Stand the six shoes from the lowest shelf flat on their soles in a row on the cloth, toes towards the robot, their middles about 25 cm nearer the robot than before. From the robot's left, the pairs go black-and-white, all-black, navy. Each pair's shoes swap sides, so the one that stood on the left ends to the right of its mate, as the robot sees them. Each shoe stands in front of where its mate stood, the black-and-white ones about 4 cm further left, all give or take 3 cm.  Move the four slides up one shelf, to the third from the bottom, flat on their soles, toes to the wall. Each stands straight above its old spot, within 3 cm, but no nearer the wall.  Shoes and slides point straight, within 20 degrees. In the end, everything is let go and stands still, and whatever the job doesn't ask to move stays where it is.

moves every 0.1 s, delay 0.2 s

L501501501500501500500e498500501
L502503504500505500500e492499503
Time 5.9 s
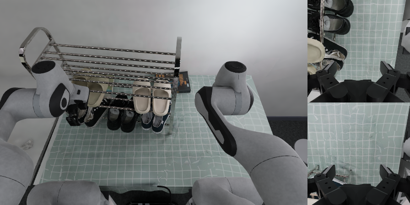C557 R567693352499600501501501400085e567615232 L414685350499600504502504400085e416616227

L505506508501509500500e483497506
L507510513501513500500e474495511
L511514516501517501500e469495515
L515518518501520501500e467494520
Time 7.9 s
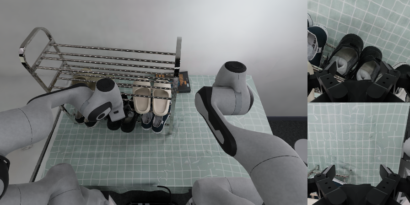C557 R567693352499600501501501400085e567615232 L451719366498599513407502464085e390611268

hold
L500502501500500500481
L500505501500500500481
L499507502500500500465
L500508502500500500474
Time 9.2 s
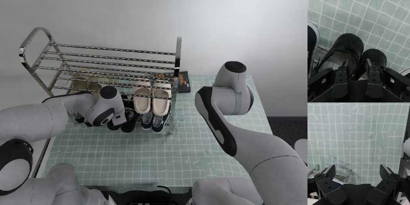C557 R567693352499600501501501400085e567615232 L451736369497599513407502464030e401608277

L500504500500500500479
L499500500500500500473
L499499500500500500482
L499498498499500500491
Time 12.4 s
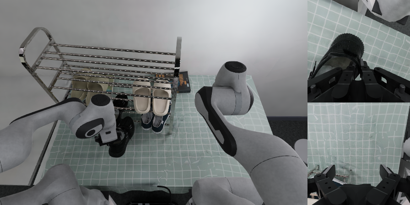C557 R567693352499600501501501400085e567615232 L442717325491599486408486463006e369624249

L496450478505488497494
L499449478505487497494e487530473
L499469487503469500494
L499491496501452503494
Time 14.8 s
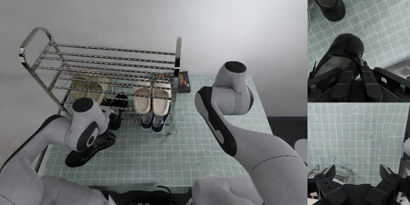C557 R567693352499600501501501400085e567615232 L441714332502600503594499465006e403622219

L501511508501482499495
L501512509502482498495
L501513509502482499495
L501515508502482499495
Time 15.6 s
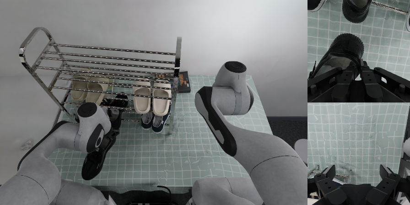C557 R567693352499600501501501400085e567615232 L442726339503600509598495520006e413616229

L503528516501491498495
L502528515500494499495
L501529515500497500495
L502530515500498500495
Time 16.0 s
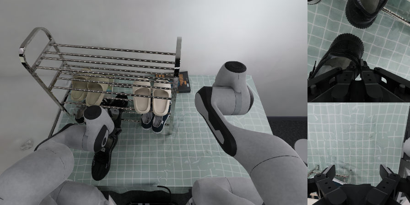C557 R567693352499600501501501400085e567615232 L443737345503599511594493534006e418609246

L501522511
L500516508
L500514506
L500516506
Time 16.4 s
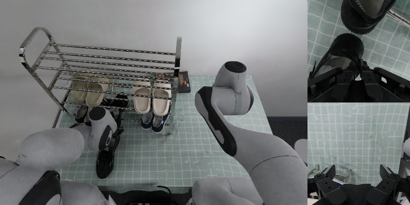C557 R567693352499600501501501400085e567615232 L443747350503599511593493535006e421607262

L499515504
L499512501
L499511500
L499511499
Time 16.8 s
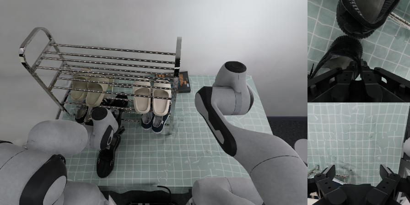C557 R567693352499600501501501400085e567615232 L444752352503599511593493535006e422607270

L498511499
L498511499
L499510498
L499507497
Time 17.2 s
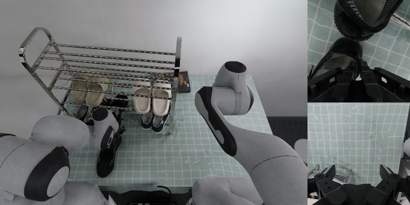C557 R567693352499600501501501400085e567615232 L444754353503599512593493535006e422607275

L499504496
L499503496
L499502497
L499502497
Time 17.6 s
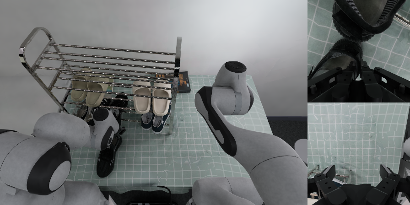C557 R567693352499600501501501400085e567615232 L444756353503599511593493535006e422607277

L499502497
L499502497
L499502497
L499502497
L499501499
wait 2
L500500499500499500522
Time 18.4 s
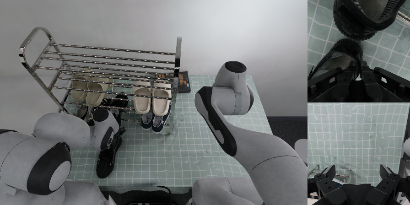C557 R567693352499600501501501400085e567615232 L444756353503599511593493535006e422607277

L500500499500499500522
L500498499500500500521
L500495502501500500513
L500475500
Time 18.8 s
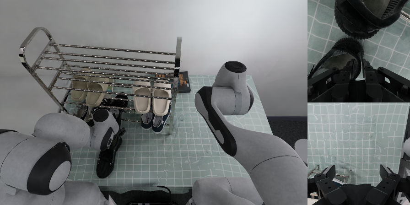C557 R567693352499600501501501400085e567615232 L443756352503599511593494536024e422607274

L499457496
L500444494500498499500
L499447493499497499500
L497460496499491498500
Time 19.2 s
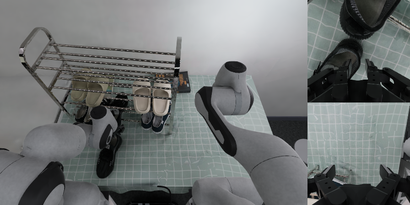C557 R567693352499600501501501400085e567615232 L443741351502599512593493537028e421608259

L496464498500485497500
L495473499501484497500
L496477500500484498500
L497484503500484498500
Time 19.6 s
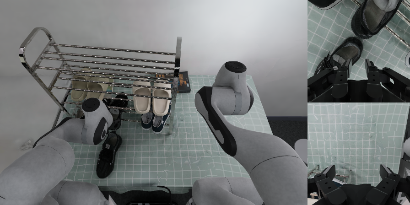C557 R567693352499600501501501400085e567615232 L441728350503599512585491551028e420611241

L497485505500484497500
L497488507501484497500
L497489508501485497500
L499492515501485497500
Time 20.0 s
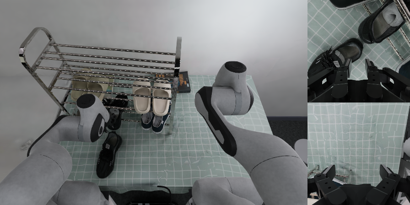C557 R567693352499600501501501400085e567615232 L438721351503599514567488573028e422613235

L499493519500485497500
L500496515500491498500
L502498513500495498500
L501499511501495499500
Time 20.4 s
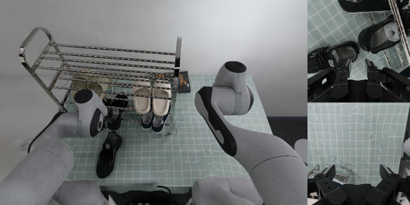C557 R567693352499600501501501400085e567615232 L437719357503599515552486585028e425612238

L501499514501495499500
L502498512500496499500
L502498510500497499500
L501498509500498499500
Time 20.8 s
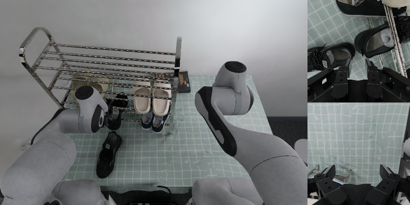C557 R567693352499600501501501400085e567615232 L437719361503599515545485588028e426610243

L501498509500498499500
L500498509500497499500
L501498507
L502499505
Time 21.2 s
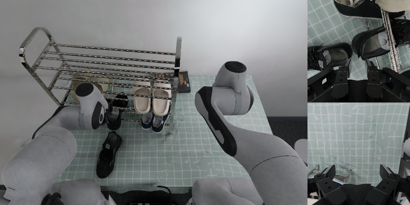C557 R567693352499600501501501400085e567615232 L437719364503599515541485590028e426610246

L502499503
L501498502
L501498502
L501498502
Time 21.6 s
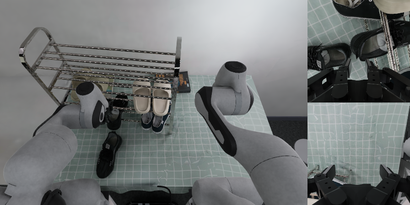C557 R567693352499600501501501400085e567615232 L437719365503599515541485590028e426609248

L501498502
L501498502
L501498502
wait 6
L500513502
L501526505
L501534507
L501532507
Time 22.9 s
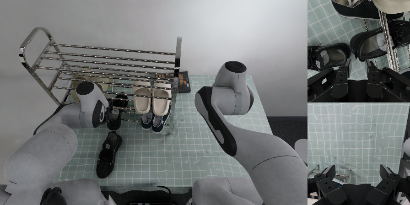C557 R567693352499600501501501400085e567615232 L437723366504599515541485590028e425608252

L500527506
L501526505
L500518504
L500507502501500500480
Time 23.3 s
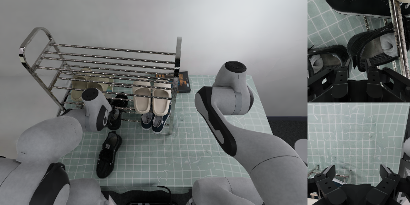C557 R567693352499600501501501400085e567615232 L437736368504599515541485590028e424607263

L500499500501500501480
L500498499494500502475
L500499498487500503484
L502496502490500502491
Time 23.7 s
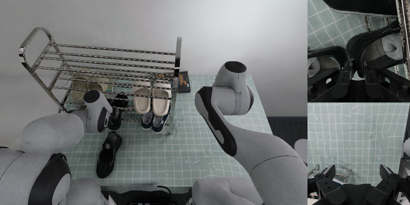C557 R567693352499600501501501400085e567615232 L437738368503599512541488590009e424607268

L505496502496499501492
L509497495499498501493
L511494494497498501493
L510493496497498501493
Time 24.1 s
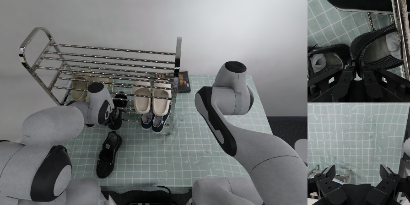C557 R567693352499600501501501400085e567615232 L439737368501600502540498592007e424607271

L508494498
L506496498499499501493
L507495497498499501493
L507494498498498501493
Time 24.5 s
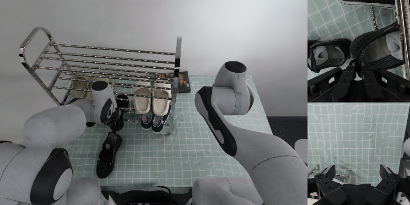C557 R567693352499600501501501400085e567615232 L442735366500600498538502592007e424607270

L507495499
L504497499
L501498500
L500498500
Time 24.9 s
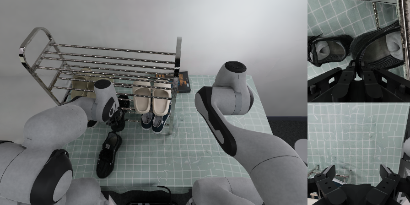C557 R567693352499600501501501400085e567615232 L445734365499600496537504593007e424607270

hold
hold
hold
hold
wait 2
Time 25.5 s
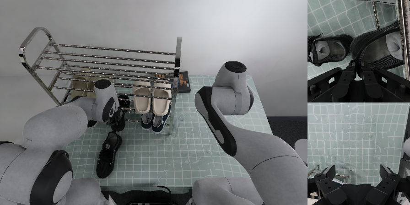C557 R567693352499600501501501400085e567615232 L445734365499600496537504593007e425607269

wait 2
L513498493498500501493
L527497487496500501493
L536495483496500502493
L521496491
L509495484497500500493
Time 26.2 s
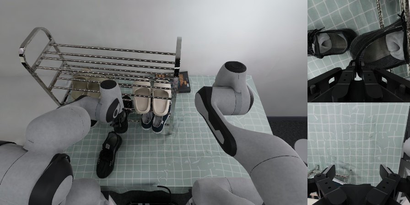C557 R567693352499600501501501400085e567615232 L454733360497600492537508593007e426607268

L506493474496501500493
L512490464496502500493
L509494477
L501494480498501500493
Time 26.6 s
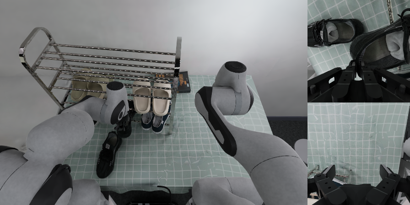C557 R567693352499600501501501400085e567615232 L458730351495599488538513592007e427607262

L496492475496502500493
L498487464495502500493
L500489476
L498491479497502499493
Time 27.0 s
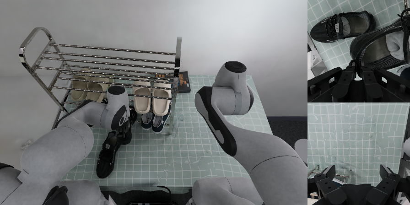C557 R567693352499600501501501400085e567615232 L457726340494599484540517590007e426609251

L496490476496503499493
L495485466496503500493
L498488478
L492482477499505498493
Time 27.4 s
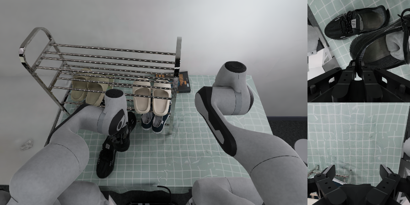C557 R567693352499600501501501400085e567615232 L455722330492598480543521588007e424612239

L485472472499508496493
L477456468503511495493
L475453475507513494493
L473455484507513494493
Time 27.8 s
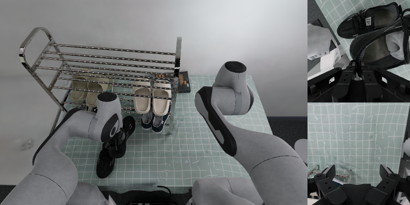C557 R567693352499600501501501400085e567615232 L449710319494598482553518583007e419621221

L472456487507513495493
L484473492504531495493
L496491496501549495493
L503506502498554495493
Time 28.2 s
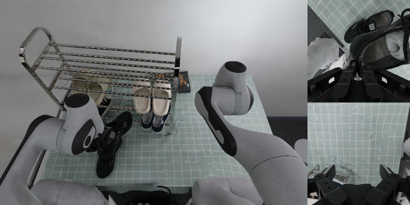C557 R567693352499600501501501400085e567615232 L439692313498600494577505564007e407634206

L501503504499554495493e450491522
L499497501499553495493e453498519
L500498500499553495493
L500499500499553495493
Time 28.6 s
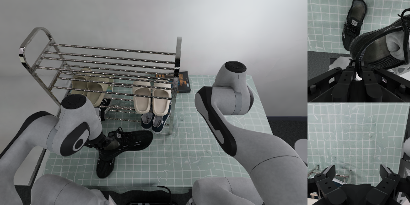C557 R567693352499600501501501400085e567615232 L440694314499600493599500486007e390634211

L499499501499553495493
L499499500499553495493
L499499500499554496493
L504508511500535497493
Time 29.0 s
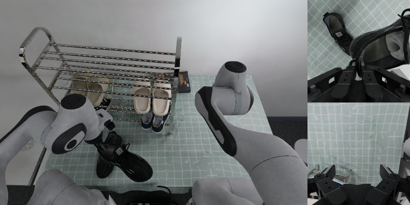C557 R567693352499600501501501400085e567615232 L440694314499600493557494418007e374635220

L508516523500516498493
L511522530501510499493
L512522529501511499493
L513519527501512498493
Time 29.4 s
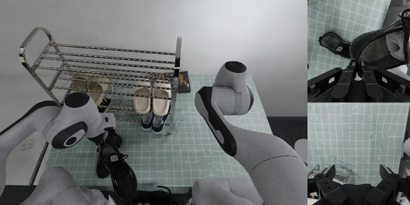C557 R567693352499600501501501400085e567615232 L443700321499600494524494403007e368632231

L511519526501511498493
L511521526501512499493
L513522525502514499493
L510519520501511499493
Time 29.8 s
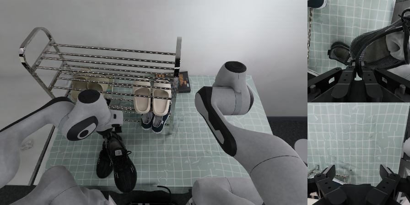C557 R567693352499600501501501400085e567615232 L448708332501600497506497400007e373623242

L511520518501511499493
L512523518502515499493
L509519514501510499493
L508521513501509499493
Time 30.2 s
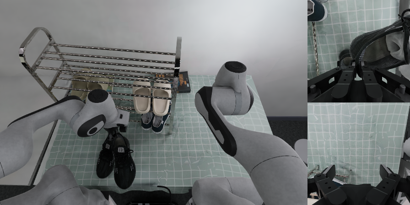C557 R567693352499600501501501400085e567615232 L453716339501600499486500401007e378617252

L508522515502512499493
L509525515501510499493
L507529515500507500493
L505527518501507500493
